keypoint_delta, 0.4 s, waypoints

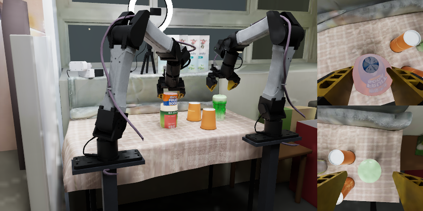R 297 197 1248, -15 90 40, 94 0 35, 94. L 50 216 1139, -5 83 56, 100 1 9, 63. Camera 353, 0 22 98, 100 0 0

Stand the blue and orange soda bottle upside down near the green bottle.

R500481500491495507499497510 L500473500503490508512496510
